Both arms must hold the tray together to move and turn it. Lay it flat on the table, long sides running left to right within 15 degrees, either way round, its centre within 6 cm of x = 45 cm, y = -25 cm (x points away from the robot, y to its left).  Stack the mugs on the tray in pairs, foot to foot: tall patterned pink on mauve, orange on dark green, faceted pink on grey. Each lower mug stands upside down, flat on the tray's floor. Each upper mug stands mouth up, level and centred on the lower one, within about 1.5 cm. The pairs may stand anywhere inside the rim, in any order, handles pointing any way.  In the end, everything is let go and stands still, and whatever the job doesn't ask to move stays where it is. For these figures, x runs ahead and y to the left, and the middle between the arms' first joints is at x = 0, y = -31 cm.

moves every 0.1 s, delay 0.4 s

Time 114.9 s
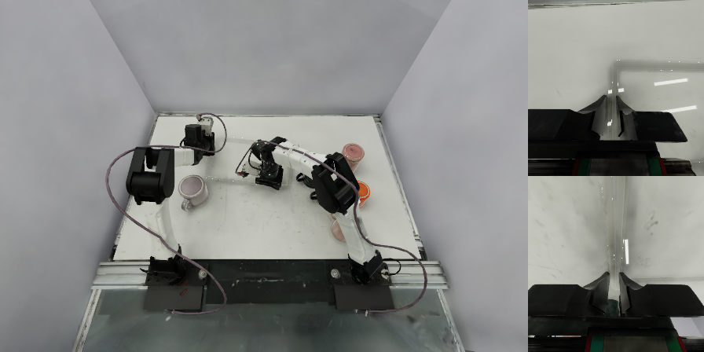C559 R506714368493600504514497599016 L433712419513559580599497486016

R500485501497499504517 L499486503503500500516
R499477500498499503505 L500479503503500500506
R498469500498499503500 L501471502
R498462500499499503500 L501463503503500499500
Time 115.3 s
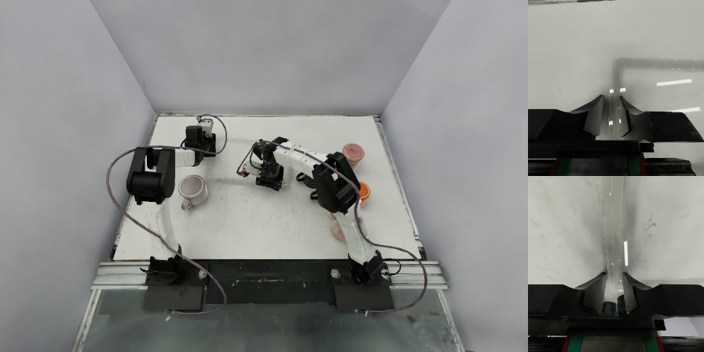C559 R507715369491600503513498599041 L432713418510560580599499488041

R498466500499499503500 L501464505504500499500
R500473498498499503500 L502468508505500499500
R501477497498499503500 L501475509505500499500
R500478499499499503500 L501480509505500499500
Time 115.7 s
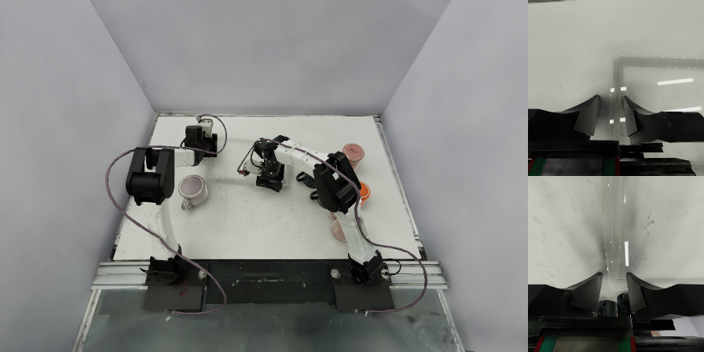C559 R506712369490599503513498599046 L432712416509562578599500489046

R499478500500499504500 L502480509505500499500
R498478501500499504500 L502479510506500499500
R498480502500499504500 L502480509506500499500
R499484502501500503500 L501483507505500499500
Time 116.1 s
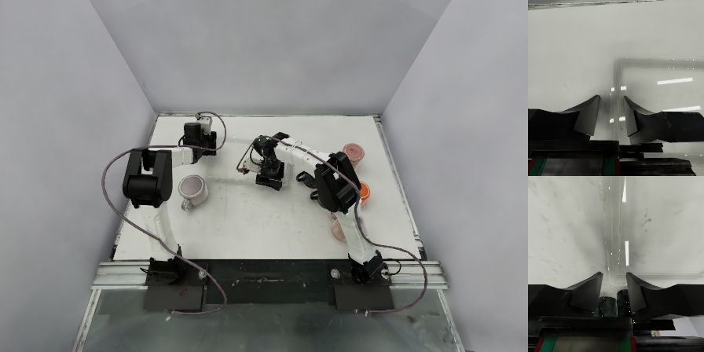C559 R507711369491600501513500599046 L432709416509562578599500489046

R500491500 L501489505503500499500
R501499498 L501494504
R501504498 L501499502
R501506498 L501502500
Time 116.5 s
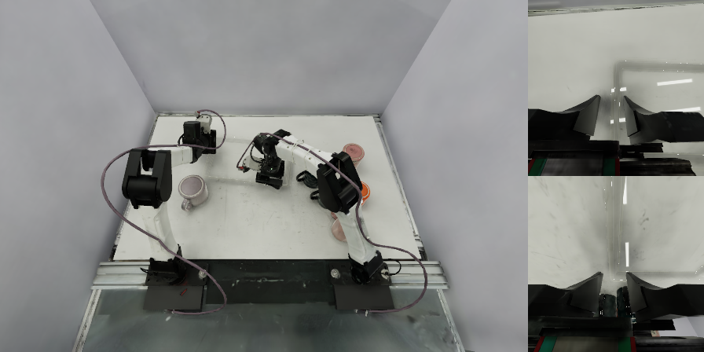C559 R506706369488599502512500599046 L432705417509560580599500489046

R501506498 L501503500
R500506498 L501503500
R500506499 L501503500
R501506499 L501503500
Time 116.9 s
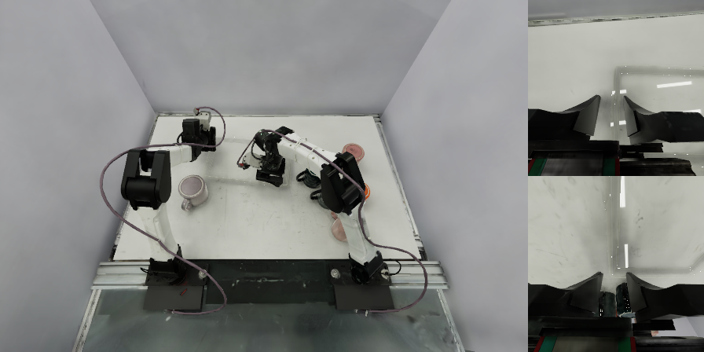C559 R506704369487599502512499599046 L432703419509558581599500489046

R500506499 L500503500
R500506499 L500503500
R500506499 L500503500
R501506499 L500503500
R504494497499499502500 L499491493499501500500
R508483496499498504500 L498478487498502500500
R516474493500498506500 L495472474497503501500
R524463493501498508500 L493467462496504501500
R530455492503498510500 L491471453496504501500
R521459496504497510500 L492489457493504502500
R523467493503497509506 L489502454491504502500
R524475491502496508506 L487509450490504503500
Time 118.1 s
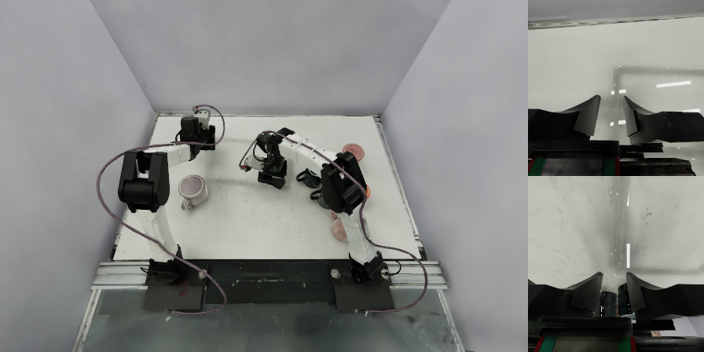C559 R510704366487599498512503599046 L432695416511556582599499487046

R531479487501496508500 L487511441489504503500
R526479493502497508500 L489506451492504502500
R525477495504496509511 L490501454494504502500
R526478495504496509511 L490505452493504502500
